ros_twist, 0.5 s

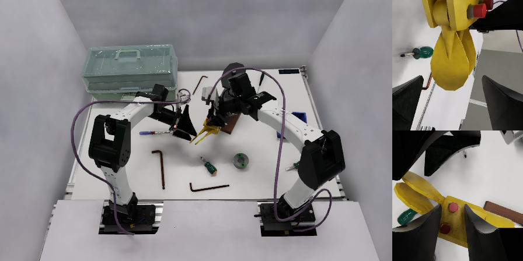R 317 -10 192, 11 83 -55, 99 -11 2, 31. L 269 57 156, -22 -90 -36, -28 -30 91, 81. Camera -167 25 946, 50 2 -87, -1 -100 -2

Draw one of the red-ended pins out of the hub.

right_twist: {linear: {x: 0.000, y: 0.000, z: 0.000}, angular: {x: 0.00, y: 0.01, z: 0.00}}
right_gripper: {position: 0.030}
left_twist: {linear: {x: -0.005, y: -0.024, z: -0.004}, angular: {x: 0.09, y: -0.04, z: 0.01}}
left_gripper: {position: 0.081}
